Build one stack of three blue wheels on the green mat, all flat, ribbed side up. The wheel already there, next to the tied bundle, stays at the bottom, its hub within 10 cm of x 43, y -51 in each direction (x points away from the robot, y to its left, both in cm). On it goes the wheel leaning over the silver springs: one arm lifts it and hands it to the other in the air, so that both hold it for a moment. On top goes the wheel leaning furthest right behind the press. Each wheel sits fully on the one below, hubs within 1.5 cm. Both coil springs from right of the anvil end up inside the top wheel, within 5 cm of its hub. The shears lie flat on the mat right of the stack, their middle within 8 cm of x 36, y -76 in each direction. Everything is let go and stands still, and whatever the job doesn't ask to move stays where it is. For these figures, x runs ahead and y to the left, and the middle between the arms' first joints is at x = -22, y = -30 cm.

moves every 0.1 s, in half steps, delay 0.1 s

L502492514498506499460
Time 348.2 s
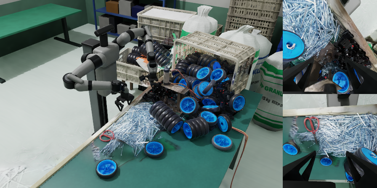C534 R471769603497600501559501581089e391702585 L523776680501600500480500598089e504687762

L506482527496510499460
L514462554493520496467
L518446572488528495488
L524436587487530491500
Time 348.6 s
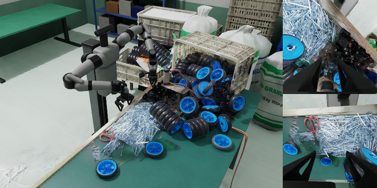C534 R471769603497600501559501581089e391702585 L523772687500600495493505600042e499680765

L527438588487530491500
L529440589489528491500
L526440586489528493500
L520452565492522494500e449478511
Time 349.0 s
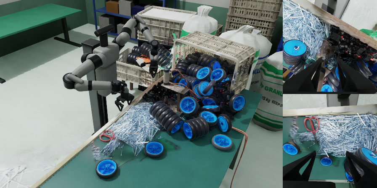C534 R471769603497600501559501581089e391702585 L526761703500599485516515598042e485666769

L518464545494514493500e466492510
L514476511494510495500
L508484491494504495500
L503496497
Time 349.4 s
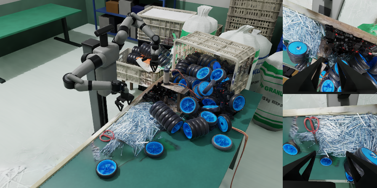C534 R471769603497600501559501581089e391702585 L528756711501598482525517595042e478663770

L503496497
L505496496
L505496496
L503496497
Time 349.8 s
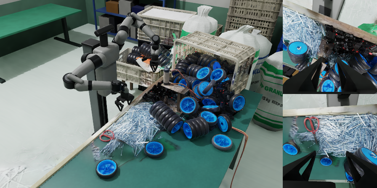C534 R471769603497600501559501581089e391702585 L528756711500598482526518595042e479663770

L501496498
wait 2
L511506503503498497500e506504500
L539526513509494489500e520514498
L577554527519490480500e540526494
L607578543531486472500e561540486
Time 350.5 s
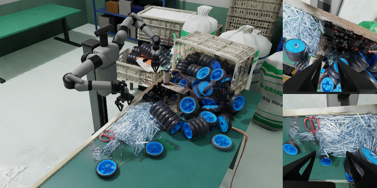C534 R471769603497600501559501581089e391702585 L533758712507599484524513596042e481665770

L621590547538486466500e571550479
L619596550541486463500e575556471
L619586541542486458500e574558461
L613566529541490456500e570556454
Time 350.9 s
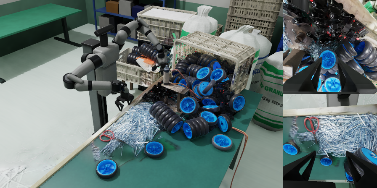C534 R471769603497600501559501581089e391702585 L558775723533593512512483598042e493674766

L609538509535496456500e563550452
L591522498528498460500e551542455
L562516498522498470500e537534462
L534508494513500481500e522520477
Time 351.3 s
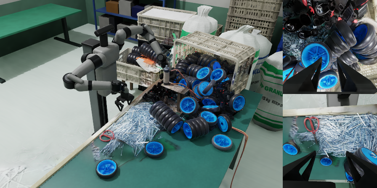C534 R471769603497600501559501581089e391702585 L578783727557575533500460591042e504683758

L515502495506500492500e509508489
L504500505
L500500508
L500500508
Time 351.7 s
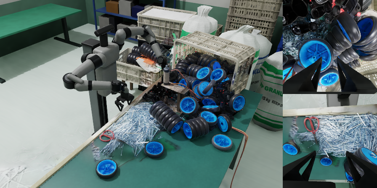C534 R471769603497600501559501581089e391702585 L581783725562571534499457590042e506685755

L498502509
L498502509
L499502504
hold
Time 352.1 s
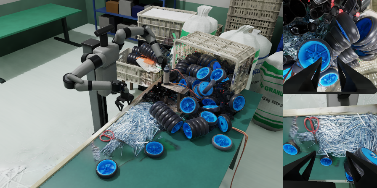C534 R471769603497600501559501581089e391702585 L581783726562570536498456590042e506685755

hold
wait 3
L514506506
L530512510502498499500
L536514508
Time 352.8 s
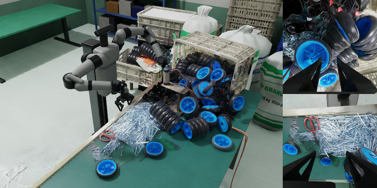C534 R471769603497600501559501581089e391702585 L584783728562569538496455589042e507686755

L527522500498500501500
L520522498
L518518499
L511514497
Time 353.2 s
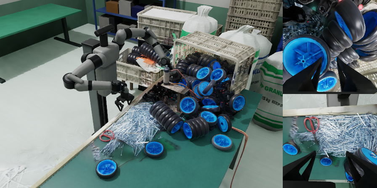C534 R471769603497600501559501581089e391702585 L590785729562568539493455589042e509689752

L509512495
L505510496
L506508498499500502500
L503508497498500501460
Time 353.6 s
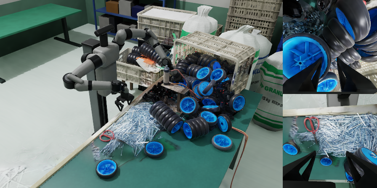C534 R471769603497600501559501581089e391702585 L592786730562568539493454589042e510690751

L500508494498502501460
L497506497499502502473
L497504497499502502480
L498504494498502501480
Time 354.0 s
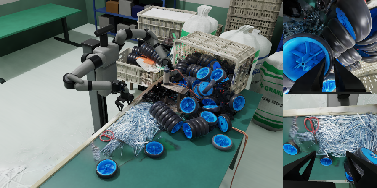C534 R471769603497600501559501581089e391702585 L592787730562568540493454589022e511690751

L499504496498502501480
L492496494
L486486494
L473466487
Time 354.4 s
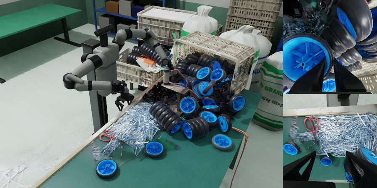C534 R471769603497600501559501581089e391702585 L592787729562568538494455589022e510690751

L463448488
L454438493502500508490
L452436508508502514490
L447438526515504523490
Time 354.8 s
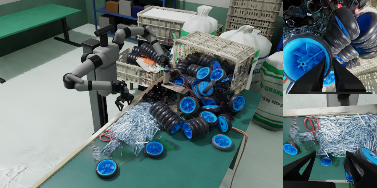C534 R471769603497600501559501581089e391702585 L583779726559571537499454589021e506683755

L442442530519506528490
L438444531520508532490
L438444529520508532490
L440444529520508532490
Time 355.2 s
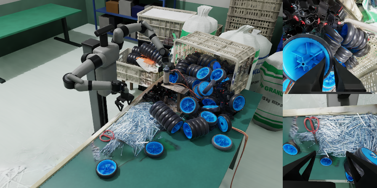C534 R471769603497600501559501581089e391702585 L570770731545578544516445582021e501676758

L439444527519508530490
L441442518513506529490
L441442512509504529490
L441442493495498526490
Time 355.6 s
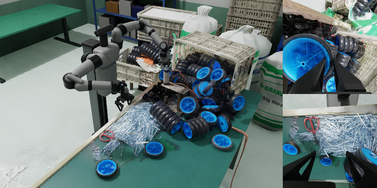C534 R471769603497600501559501581089e391702585 L556761735528582550535443574021e497671759

L440440482485490525490
L444438473480486523490
L443440471477484521490
L443444469475486522490
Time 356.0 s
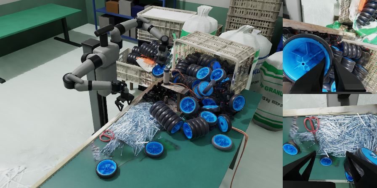C534 R471769603497600501559501581089e391702585 L543750729507591541540460582021e492667761

L442446474477486521490
L457460484484488515490
L474472489490492509490
L490486501
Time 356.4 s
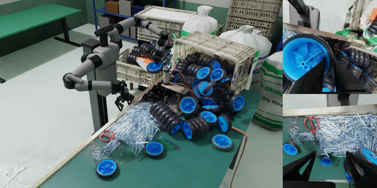C534 R471769603497600501559501581089e391702585 L533742723491596527537478590021e488664763

L497492505
L500496508
L500496506
L500496506
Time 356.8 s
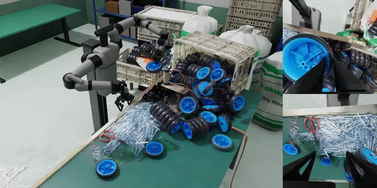C534 R471769603497600501559501581089e391702585 L532741722490596526536479591021e487664763

L500496506
L499498504
hold
hold
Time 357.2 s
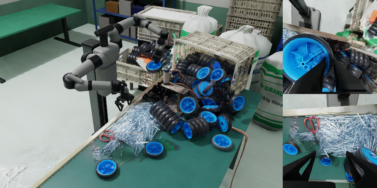C534 R471769603497600501559501581089e391702585 L532740723490596526536479591021e487664764

hold
R507500502499498498500e502504499
R524500511502496491500e510512499
R551496524502490480500e520526498
R579490541504484472500e534538496
R601482559504480465500e549546498
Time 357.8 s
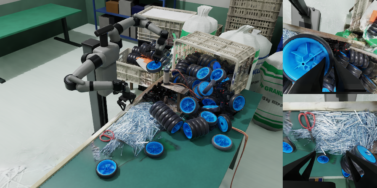C534 R478769606506600501555496583089e394706585 L532740723490596526536479591021e487664764

R618470581506472458500e566548499
R631454601505466455500e582548502
R633442623503460453500e598544506
R630428647501454449500e610534513
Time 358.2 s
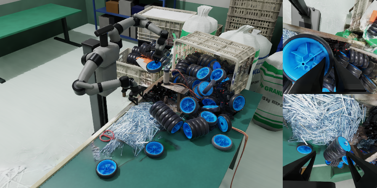C534 R500764622531595508535481592089e406714585 L532740723490596526536479591021e487664764

R617418667501448448500e617522521
R598410681498444451500e622510530
R574408691494442452500e624500538
R550408694492442452500e620488545
